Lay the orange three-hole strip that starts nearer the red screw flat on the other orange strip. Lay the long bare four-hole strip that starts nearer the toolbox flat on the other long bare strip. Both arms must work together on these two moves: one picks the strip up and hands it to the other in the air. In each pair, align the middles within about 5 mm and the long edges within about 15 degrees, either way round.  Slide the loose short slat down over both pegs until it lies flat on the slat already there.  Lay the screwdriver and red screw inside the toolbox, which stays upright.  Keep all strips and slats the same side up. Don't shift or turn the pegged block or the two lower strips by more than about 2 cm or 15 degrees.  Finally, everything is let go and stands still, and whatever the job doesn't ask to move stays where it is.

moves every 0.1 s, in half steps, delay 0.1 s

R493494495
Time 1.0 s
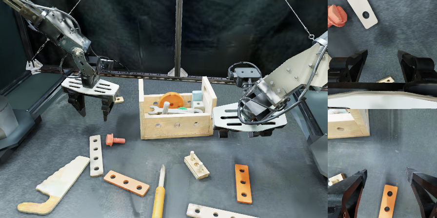C534 R546606377496585553600502504061 L451615407497598517403493522061

R489488489
R461474465496502501500
R434462442494502501500
R409458417492502501500
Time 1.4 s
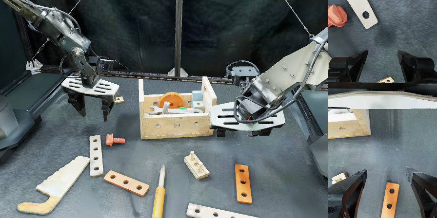C534 R544604375499585553600500501061 L451615407497598517403493522061

R395460403492502503500
R388464395492502503500
R387468393490502503500
R387472393490504501500
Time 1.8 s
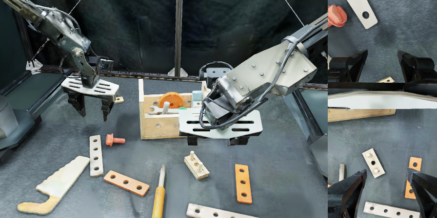C534 R526599360501587549600500498061 L451615407497598517403493522061

R387472393490504503500
R394472399492502503500
R403472406492502503500
R431474430492500503500
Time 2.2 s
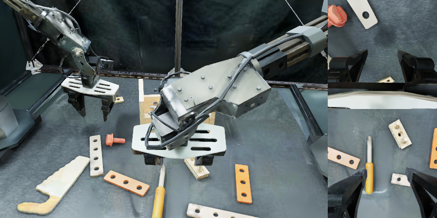C534 R508597343504589546600499494061 L451615407497598517403493522061

R456476453495500505500
R476478473497498506500
R486478484497498506500
R492480487497498504500
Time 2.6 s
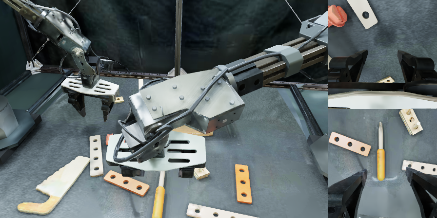C534 R501597337505590544600498493061 L451615407497598517403493522061

R495482489
R493480489499498506500
R493480489499496506500
R495482491499498504500
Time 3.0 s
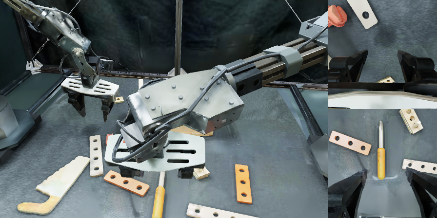C534 R501597337505590544600498493061 L451615407497598517403493522061

R495484495
R498488498
R498492500
R500492498
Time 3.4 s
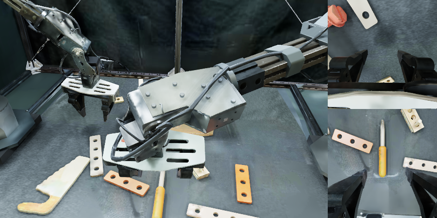C534 R500595336503590544600499494061 L451615407497598517403493522061

R500494500
R500494500
R500494500
hold
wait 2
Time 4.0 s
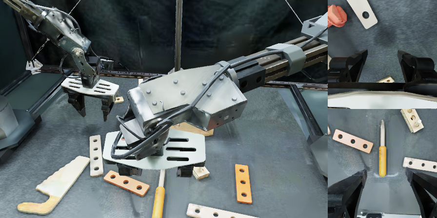C534 R500595336503590544600500494061 L451615407497598517403493522061

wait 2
R498510502498500502485
R499524504498500502485
R502556512498502500492
R505588520
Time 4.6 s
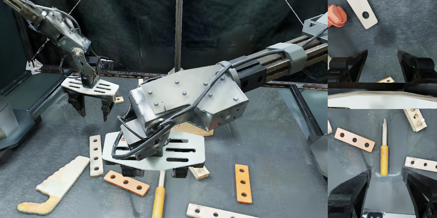C534 R499596335501590543600501495047 L451615407497598517403493522061

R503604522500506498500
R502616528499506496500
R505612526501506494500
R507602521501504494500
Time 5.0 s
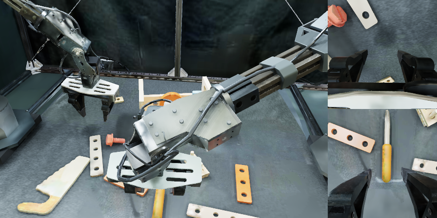C534 R499609337499591541600503494047 L451615407497598517403493522061

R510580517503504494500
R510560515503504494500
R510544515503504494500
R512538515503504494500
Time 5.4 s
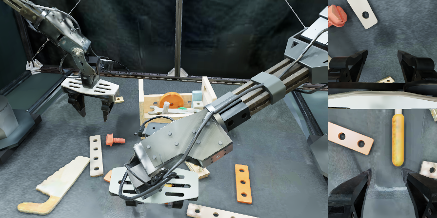C534 R498618337500591541600503494047 L451615407497598517403493522061

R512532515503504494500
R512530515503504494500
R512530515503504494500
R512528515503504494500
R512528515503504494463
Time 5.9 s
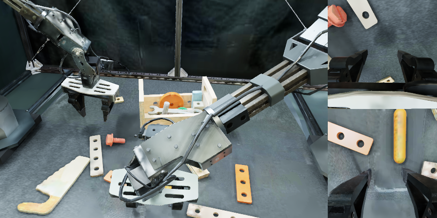C534 R499619337500591541600503493047 L451615407497598517403493522061

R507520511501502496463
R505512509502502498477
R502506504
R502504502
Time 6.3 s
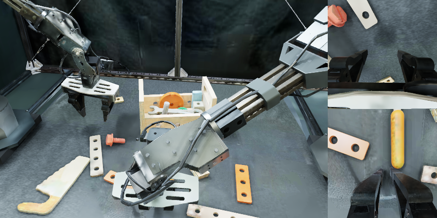C534 R500622339502591542600501492010 L451615407497598517403493522061

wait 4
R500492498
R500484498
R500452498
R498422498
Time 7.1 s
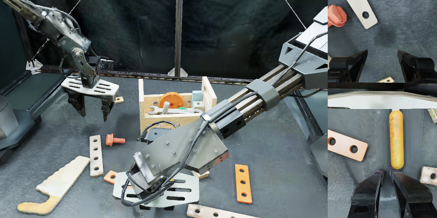C534 R501622339504590543600500491009 L451615407497598517403493522061

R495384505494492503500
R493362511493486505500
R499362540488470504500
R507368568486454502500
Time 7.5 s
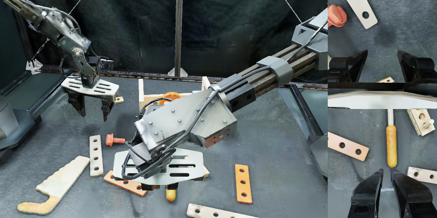C534 R502607341503591541600497499009 L451615407497598517403493522061

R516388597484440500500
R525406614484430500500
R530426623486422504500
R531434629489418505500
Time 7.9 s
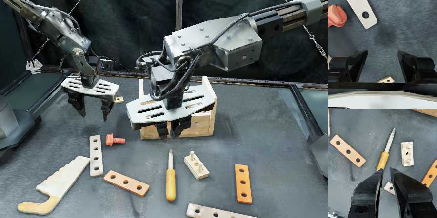C534 R505590358492595531592495539009 L451615407497598517403493522061

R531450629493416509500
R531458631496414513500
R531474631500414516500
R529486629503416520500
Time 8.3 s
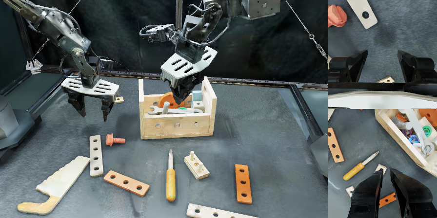C534 R511582381476596516556500583009 L451615407497598517403493522061

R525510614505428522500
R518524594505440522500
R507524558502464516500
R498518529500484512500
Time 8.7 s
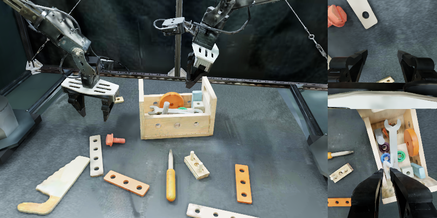C534 R516585401463593504513501599009 L451615407497598517403493522061

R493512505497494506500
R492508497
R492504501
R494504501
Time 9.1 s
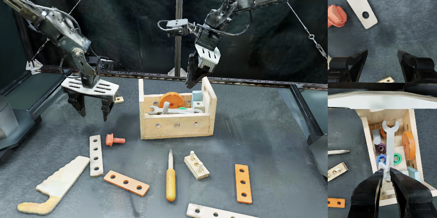C534 R517587403460591501508502600009 L451615407497598517403493522061

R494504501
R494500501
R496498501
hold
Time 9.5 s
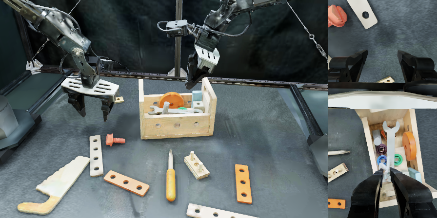C534 R516587403459591500508503600009 L451615407497598517403493522061

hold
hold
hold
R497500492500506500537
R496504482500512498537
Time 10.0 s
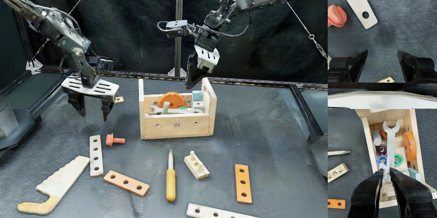C534 R516587403459591501509503600016 L451615407497598517403493522061

R489518447495538491524
R485528411492556485505
R478538380494572485500
R481544369498580484500
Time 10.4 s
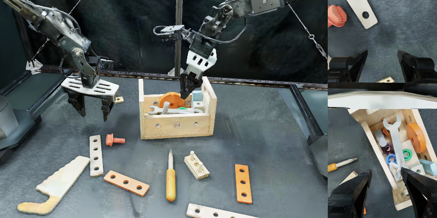C534 R514590395466594508540506592046 L451615407497598517403493522061

R481546369502584488500
R478542374507586491500
R476540378512586496500
R476538378516586500500
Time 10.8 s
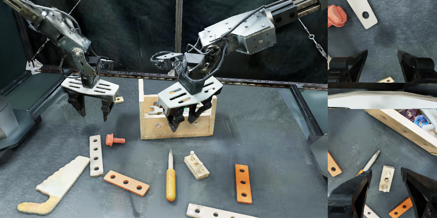C534 R511599373484596523584501554046 L451615407497598517403493522061

R479540386519578504500
R481538398521568505500
R485524431517546504500
R491510461510526503500
